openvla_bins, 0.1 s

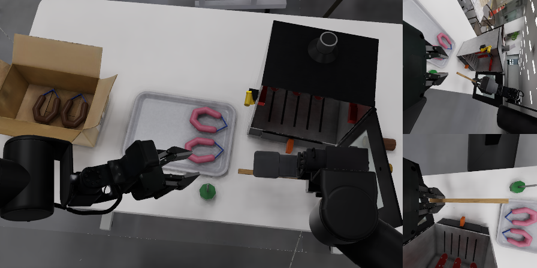R 240 93 817, 15 22 96, 9 -97 21, 10. L -27 64 771, 80 -11 60, 34 89 -29, 38. Camera 894, 0 -37 -93

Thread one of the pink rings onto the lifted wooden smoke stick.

126 126 123 132 126 125 0 129 125 130 128 124 132 84
